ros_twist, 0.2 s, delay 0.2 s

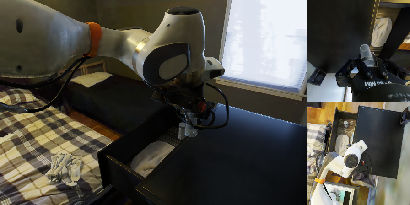R 595 -183 124, 35 2 -94, -2 100 2, 45. Camera 108 -400 438, 71 55 -44, 61 -79 -1

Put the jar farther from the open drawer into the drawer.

twist: {linear: {x: 0.185, y: 0.189, z: -0.014}, angular: {x: 0.00, y: -0.01, z: 0.00}}
gripper: {position: 0.005}
